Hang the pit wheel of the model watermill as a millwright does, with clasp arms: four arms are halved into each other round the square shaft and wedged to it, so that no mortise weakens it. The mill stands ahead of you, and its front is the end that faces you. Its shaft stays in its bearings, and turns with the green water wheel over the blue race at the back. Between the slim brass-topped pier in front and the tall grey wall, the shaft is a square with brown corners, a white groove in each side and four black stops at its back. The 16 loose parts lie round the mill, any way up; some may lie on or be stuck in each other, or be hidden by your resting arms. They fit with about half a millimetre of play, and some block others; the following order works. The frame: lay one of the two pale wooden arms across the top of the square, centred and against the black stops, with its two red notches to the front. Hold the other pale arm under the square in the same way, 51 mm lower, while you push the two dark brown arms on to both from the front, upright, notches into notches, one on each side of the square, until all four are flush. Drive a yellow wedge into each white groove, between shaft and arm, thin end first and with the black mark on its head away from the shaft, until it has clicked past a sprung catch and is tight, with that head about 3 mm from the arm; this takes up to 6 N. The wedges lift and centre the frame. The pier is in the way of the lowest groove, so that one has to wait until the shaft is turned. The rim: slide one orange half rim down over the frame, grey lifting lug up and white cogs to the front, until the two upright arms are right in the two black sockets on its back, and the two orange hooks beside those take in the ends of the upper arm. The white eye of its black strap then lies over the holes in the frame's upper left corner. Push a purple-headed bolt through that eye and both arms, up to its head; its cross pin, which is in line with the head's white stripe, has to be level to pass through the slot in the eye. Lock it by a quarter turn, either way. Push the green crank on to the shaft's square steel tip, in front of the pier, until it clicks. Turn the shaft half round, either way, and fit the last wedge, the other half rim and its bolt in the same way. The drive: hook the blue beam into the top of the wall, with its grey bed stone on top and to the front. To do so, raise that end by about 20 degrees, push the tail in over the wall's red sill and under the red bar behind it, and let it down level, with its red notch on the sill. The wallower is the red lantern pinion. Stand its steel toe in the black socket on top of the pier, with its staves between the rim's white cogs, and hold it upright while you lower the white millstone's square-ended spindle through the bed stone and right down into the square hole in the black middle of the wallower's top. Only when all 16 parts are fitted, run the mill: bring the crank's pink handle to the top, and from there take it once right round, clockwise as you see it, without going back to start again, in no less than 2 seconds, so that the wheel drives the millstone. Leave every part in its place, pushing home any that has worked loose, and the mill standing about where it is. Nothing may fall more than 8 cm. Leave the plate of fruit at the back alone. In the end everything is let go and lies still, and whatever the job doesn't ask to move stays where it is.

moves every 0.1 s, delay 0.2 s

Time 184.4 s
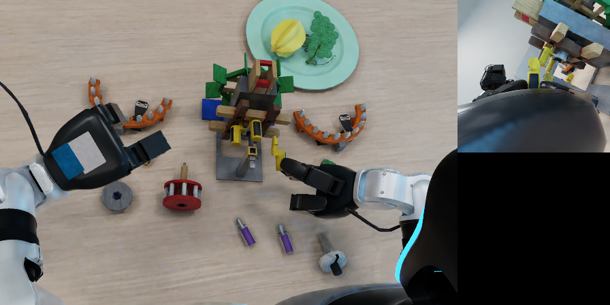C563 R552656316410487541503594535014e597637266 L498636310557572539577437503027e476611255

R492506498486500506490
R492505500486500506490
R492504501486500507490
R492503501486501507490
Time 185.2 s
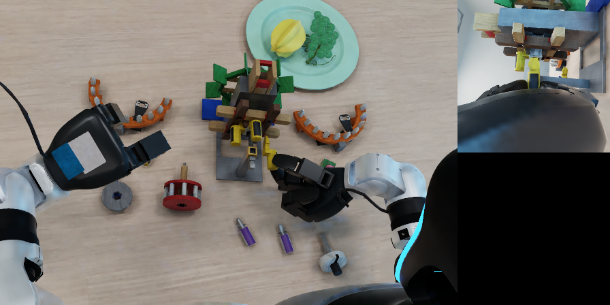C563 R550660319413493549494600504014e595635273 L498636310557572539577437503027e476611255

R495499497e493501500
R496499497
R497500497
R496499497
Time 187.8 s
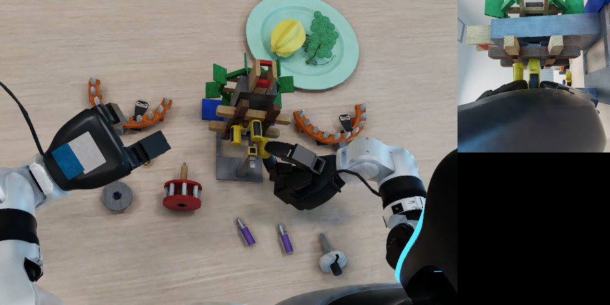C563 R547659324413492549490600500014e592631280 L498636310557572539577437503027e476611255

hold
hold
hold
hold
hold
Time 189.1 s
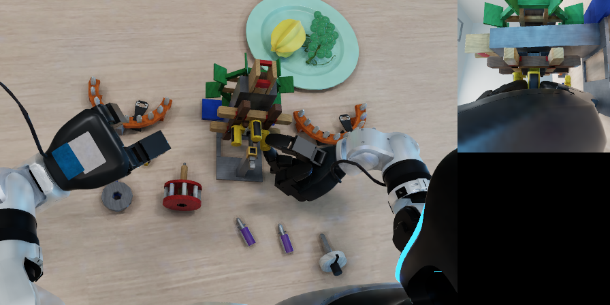C563 R548660327413492549491600500014e593627285 L498636310557572539577437503027e476611255

R502496507502502500490
R502496506502502501490
R502496505
R502496505
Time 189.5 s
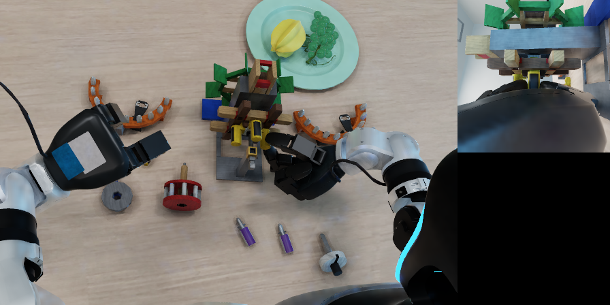C563 R548660328413492549491600501014e593627285 L498636310557572539577437503027e476611255

R502496505
R502496505
R502496505
R502497505
R502497505
R501497504
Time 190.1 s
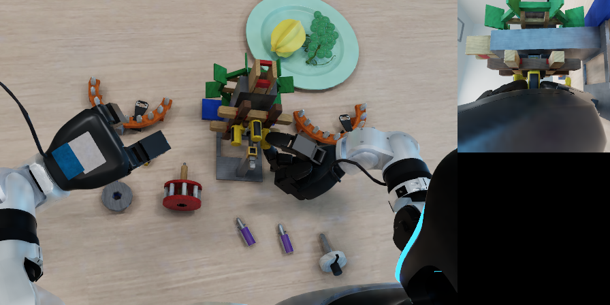C563 R548659328413492549491600501014e593627285 L498636310557572539577437503027e476611255

R501497504
R501497504
R501497504
R501497503
R501497503
R501497503
R500498502
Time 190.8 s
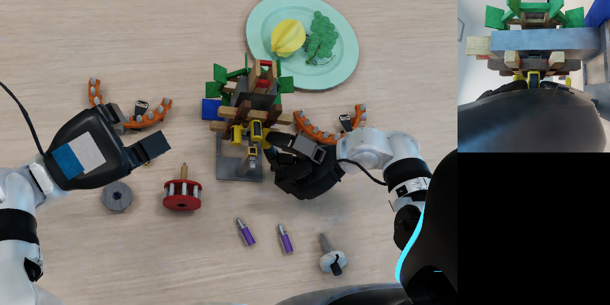C563 R548659328413492549491600501014e593627285 L498636310557572539577437503027e476611255

R500498502
R500498503
R500498503
R500498502
R500498502
R500497502
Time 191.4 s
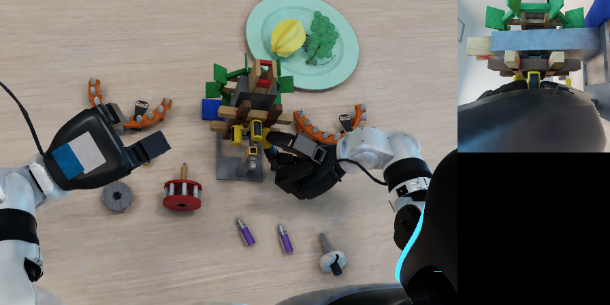C563 R548659328414492550491600501014e593627285 L498636310557572539577437503027e476611255

R500498502
R500498502
R500498502
R500498502
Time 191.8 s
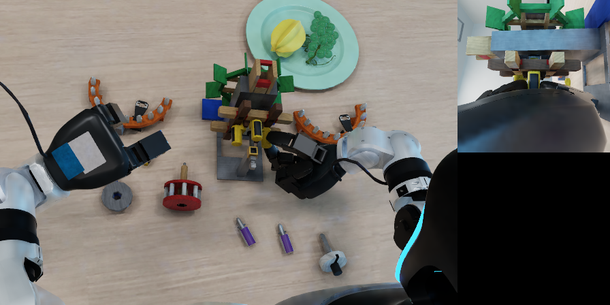C563 R548659328413492549492600501014e593627285 L498636310557572539577437503027e476611255

R500499501
R499500500500500500490
R500500500500500500521
R500499500500500500521
R499499500500500500515
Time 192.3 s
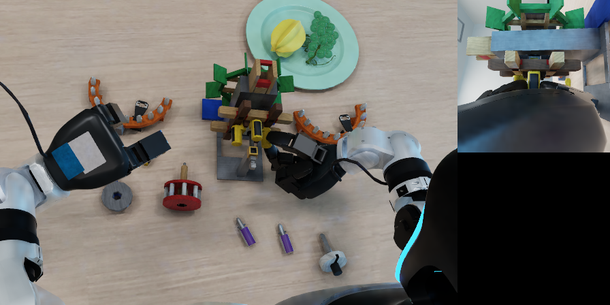C563 R548659328414492550491600501015e593627285 L498636310557572539577437503027e476611255

R496502493498497500510
R495505490498496500508
R495505490498496500506
R496505492498497500505
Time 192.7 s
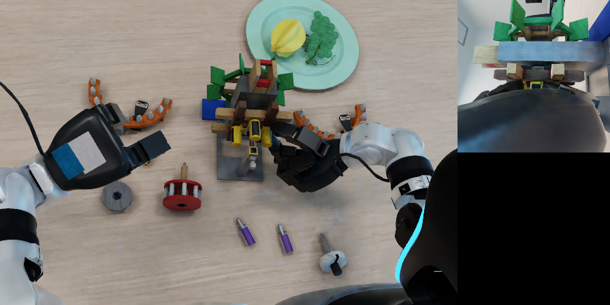C563 R549658331416490553491600504024e593626286 L498636310557572539577437503027e476611255

R498505494498498499505
R506506493499499499505
R513505490499500499505
R520502488501499497496
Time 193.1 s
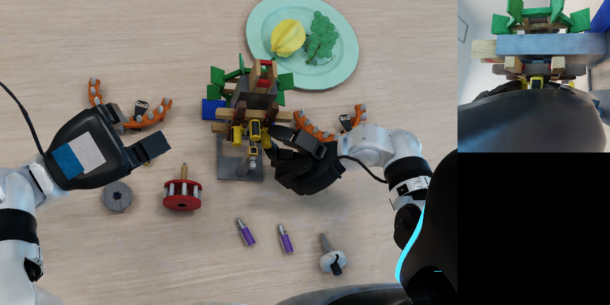C563 R548659329414491551490600502025e594627284 L498636310557572539577437503027e476611255

R525496489503499496500
R524494491506496491500
R522492494509493486500
R519490498510492483500
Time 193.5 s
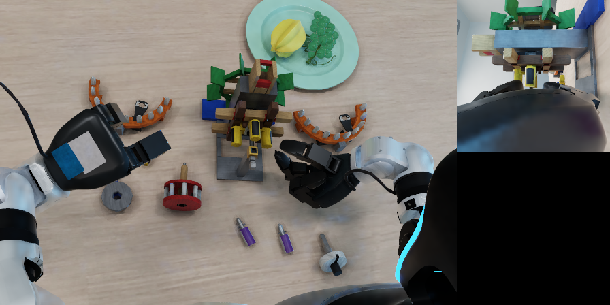C563 R556660324412496548498600503025e596630281 L498636310557572539577437503027e476611255

R519491499510492482500
R517491502510492483500
R516492503509492482500e518491504
R514492506509491482500e519488507
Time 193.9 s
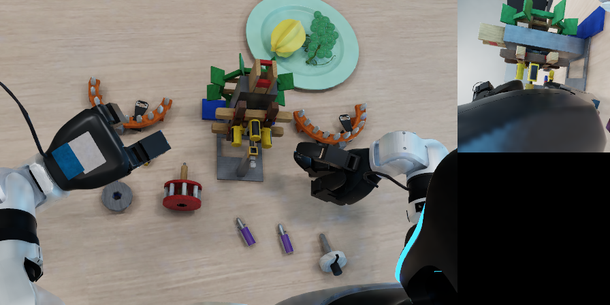C563 R564657324408512538520596518025e600629280 L498636310557572539577437503027e476611255

R511492507509491482500
R508493508509491483500
R511494510509492482500
R514496512509492481500e510483511
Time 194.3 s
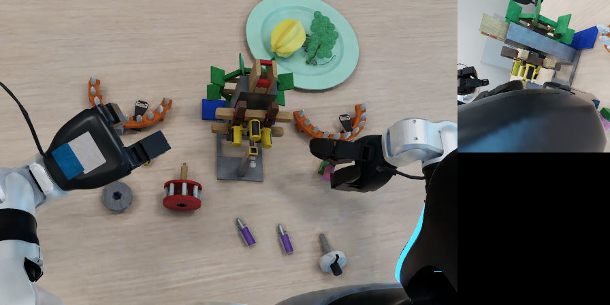C563 R567655326408526530535588531025e604626283 L498636310557572539577437503027e476611255

R516498512509492480500e511481511
R516500512509492480500
R513501512509492481500
R516502513509492480500
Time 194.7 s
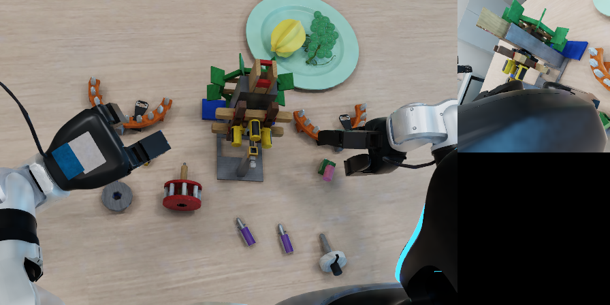C563 R571653330412542524548575546025e606621287 L498636310557572539577437503027e476611255

R517503514510493479500
R517504514510493479500
R517505514510492479500e506485506
R516506514510493481500e506486506
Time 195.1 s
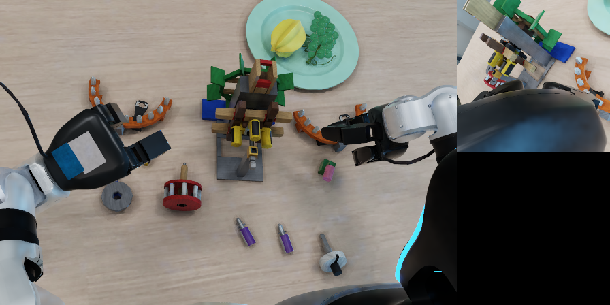C563 R574655333421558520557557559025e605617290 L498636310557572539577437503027e476611255

R513508512509494483500
R508507509508495487500
R508504510507496489500
R506503509507497491500
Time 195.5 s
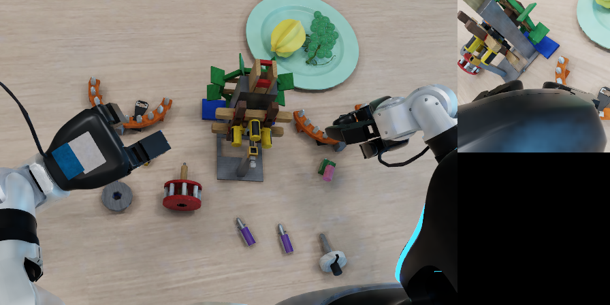C563 R578658336432571519561539569025e606614291 L498636310557572539577437503027e476611255

R506503510507497491500
R506504509506498491500
R506503508505498492500
R505500508505500495500
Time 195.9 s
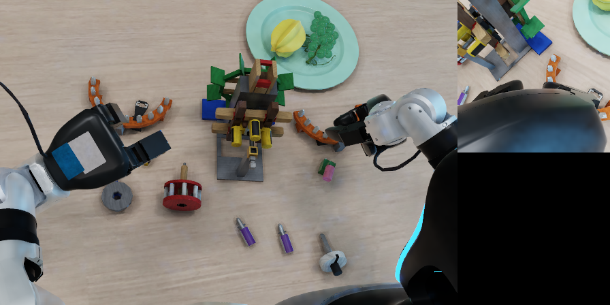C563 R579660338438576520560529575025e605614291 L498636310557572539577437503027e476611255

R505497507504501497500
R504496506503501499500
R504496505
R503496505
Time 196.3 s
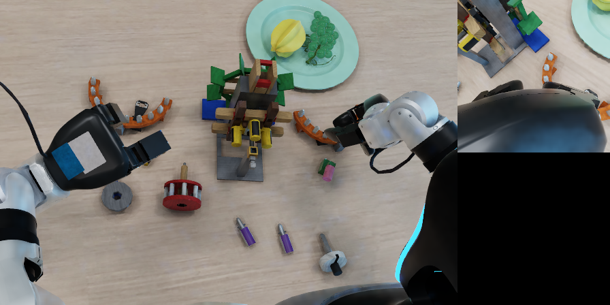C563 R579661338441578520560525576025e605615292 L498636310557572539577437503027e476611255

R503496505
R503497504
R502498503
hold
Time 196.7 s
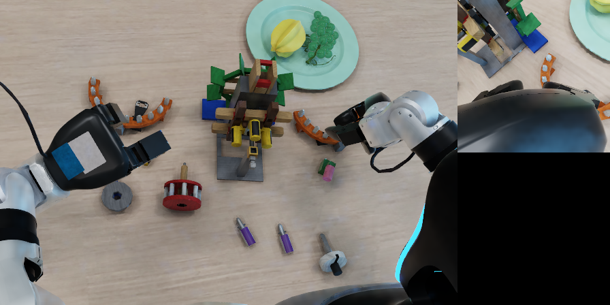C563 R580661339441578522560524576025e605614292 L498636310557572539577437503027e476611255

hold
hold
hold
R500507502503497494500
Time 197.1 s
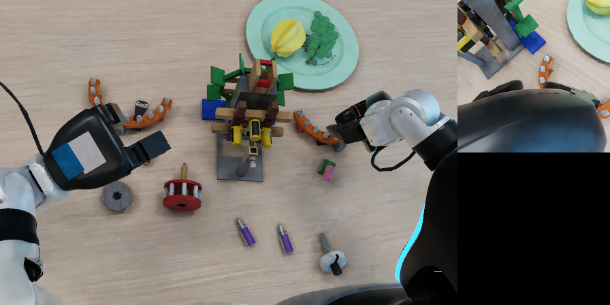C563 R580660340441578522560524576025e604615292 L498636310557572539577437503027e476611255

R501514505505495488500
R499520506507492484500
R497522506507492483500
R496521506506493486500
R495519506505495490500
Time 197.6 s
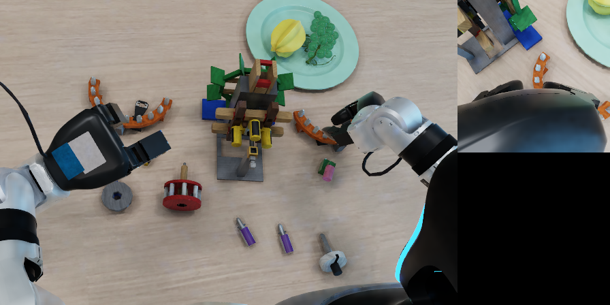C563 R579666342451584525557509581025e600616292 L498636310557572539577437503027e476611255

R496516506503497494500
R496514505501499497500
R497512504
R498510502
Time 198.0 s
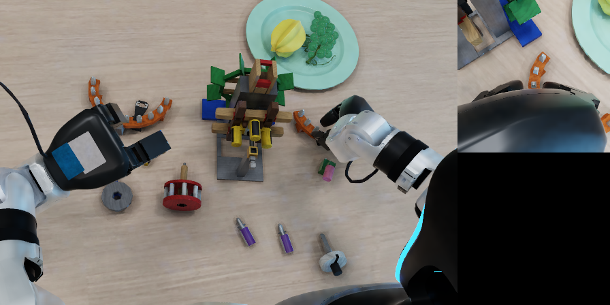C563 R577672344457586527555501584025e594618292 L498636310557572539577437503027e476611255

R498509502
R497508502
R498508502
R499507501
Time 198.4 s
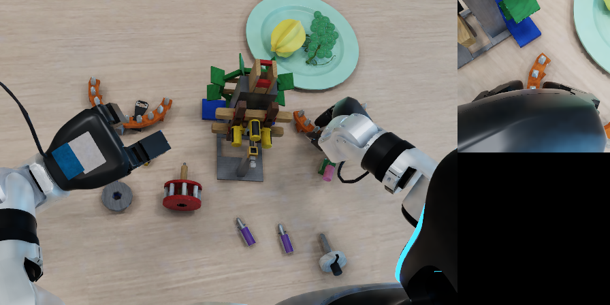C563 R575675345457586527555502583025e589618292 L498636310557572539577437503027e476611255

R500505501
R499503501
R500502500
R499502499
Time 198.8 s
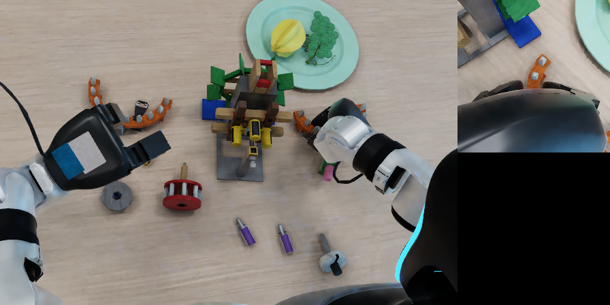C563 R575676345457586527556502583025e587618292 L498636310557572539577437503027e476611255

R499501499500498498476
R500501499500498498476
R499501499500498499487
R499501499500499499487
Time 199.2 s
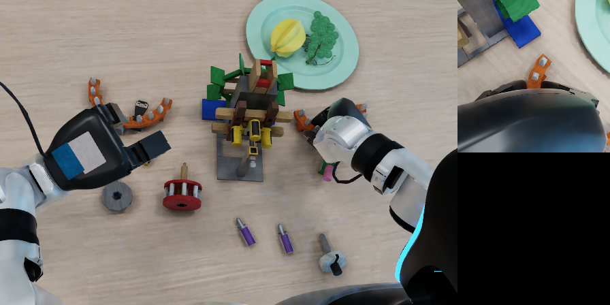C563 R575677345457586527555501584017e586618292 L498636310557572539577437503027e476611255

R500501500500500499487
hold
hold
hold
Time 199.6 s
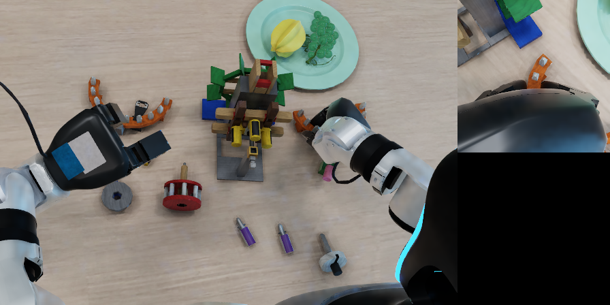C563 R575677345458587527554500584017e586618292 L498636310557572539577437503027e476611255

hold
R501488499
R501476499
R499469498504495501490
R496469497508490500490
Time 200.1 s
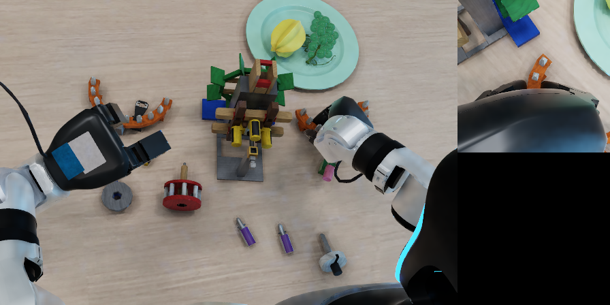C563 R577672346460587528554498584017e592618292 L498636310557572539577437503027e476611255

R499469497512486499490
R498469497513483499490
R501469497514482498490
R502469497515481497490
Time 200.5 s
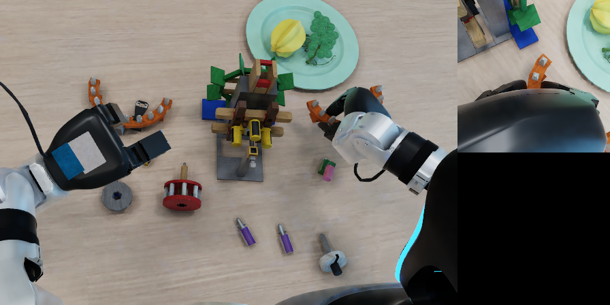C563 R580662344458585532540486591017e604615291 L498636310557572539577437503027e476611255

R503470497515481497490
R504471496514481498490 Le502506500
R504472495514481498490 Le503507500
R505472494514480497490
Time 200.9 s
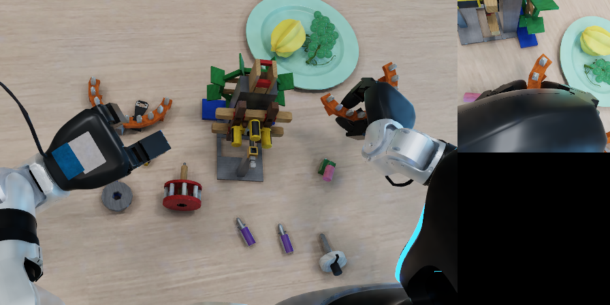C563 R583654343455582535521471593017e614611288 L499636310558572539577437503027e476612255

R504473493514480497490
R504474493513480497490
R503476493513480496490
R503476493513479496490
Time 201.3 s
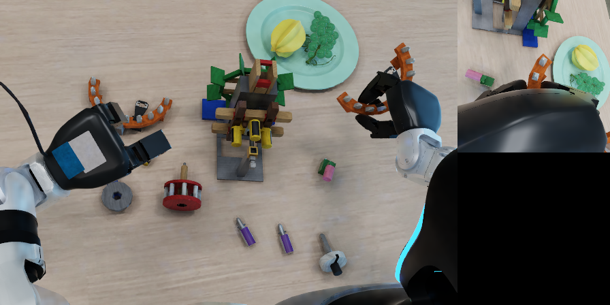C563 R588645340451579536495456590017e624603282 L498636310557572539578437503027e476613255

R503478491513479495490
R503478491512479495490
R502480490512480494490
R502481491511480494490
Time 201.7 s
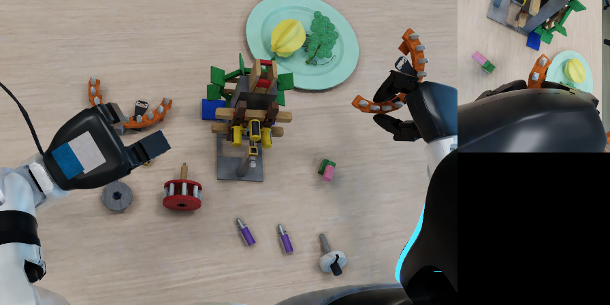C563 R590639337447578535471445579017e629597276 L498636310557572539578437503027e477613255

R504483490511481493490
R504484490511481493490
R504486490511481492490
R503486490511481491490 Le503506500
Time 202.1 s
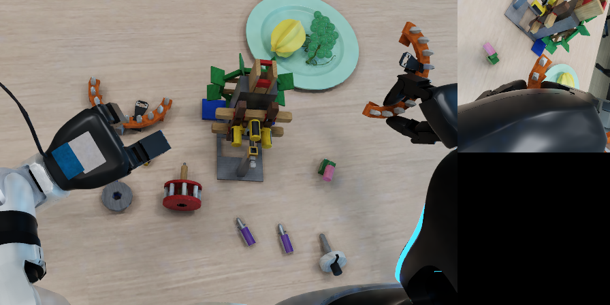C563 R592635333446578531452441565017e631593272 L498636310557572539577437503027e477613255

R502488489510482490490 Le503506500
R502488490510483490490
R500489491509484491490
R500490492509486492490
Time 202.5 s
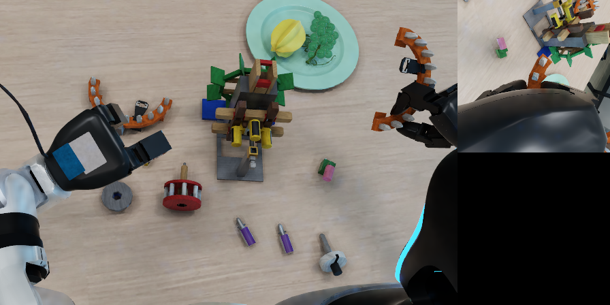C563 R592632328448581528432442544017e632590270 L498636310557572539577437503027e477615255

R500491494508488494490
R500491496507490494490
R499491497507491494490
R499491497507491494490
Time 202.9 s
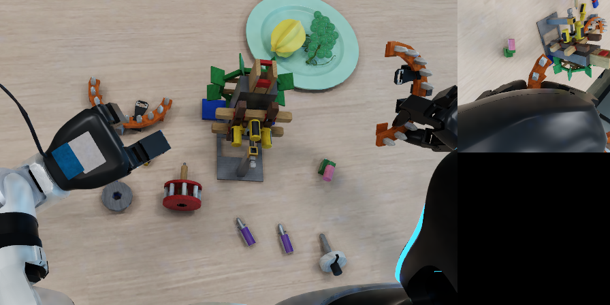C563 R592632324452584524419447526017e632589269 L498636310557572539578437503027e477614255

R499491498506493496490
R500491501505496498490
R501491503504500500490
R501492505503501501490
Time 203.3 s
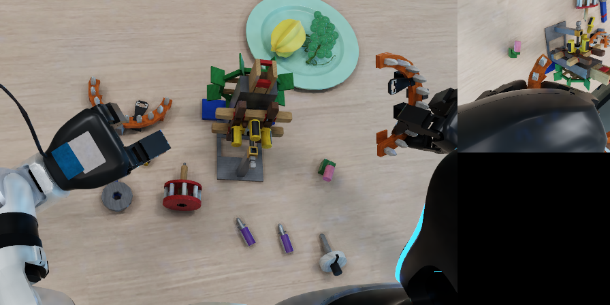C563 R591632322455586523415451517017e632588269 L498636310557572539578437503027e477615255

R501492505503501502490
R501492505503501502490
R500492505503501502490
R500494503
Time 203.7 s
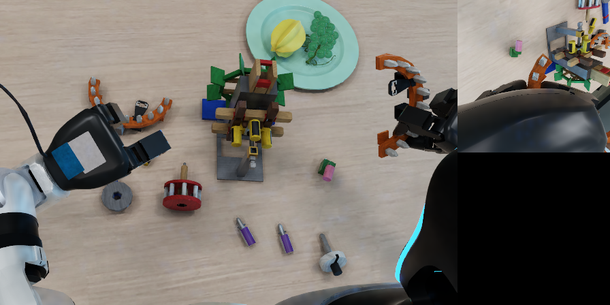C563 R591631323455586525415450515017e632588269 L498636310557572539577437503027e477615255

R501497502
R501498501
hold
hold
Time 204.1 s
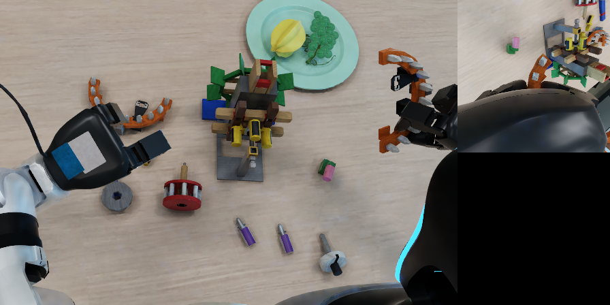C563 R591630323454585526415449515017e632588269 L498636310557572539577437503027e477615255

hold
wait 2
R497500495502494495490
R494500490505488491490
R491502486507483487490
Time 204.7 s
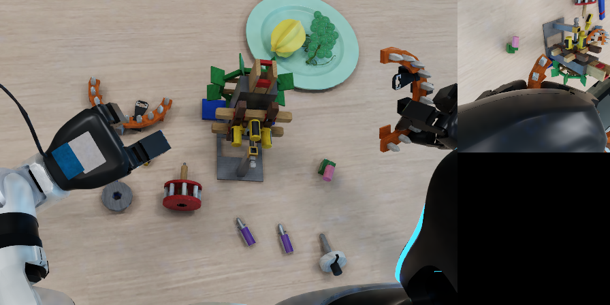C563 R591629323454585526415450515017e632587269 L498636310557572539577437503027e477615255

R489503485507482486490
R487504485507482485490
R486505485507482484490
R485507484507482484490
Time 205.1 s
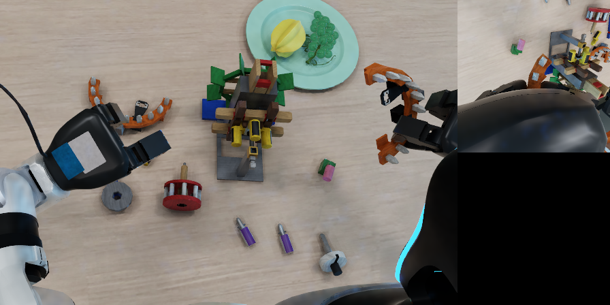C563 R588630318462589526407463494017e632586268 L498636310557572539577437503027e477615255

R485507485507483484490
R484508485507483483490
R483509486507483483490
R481510486506483483490
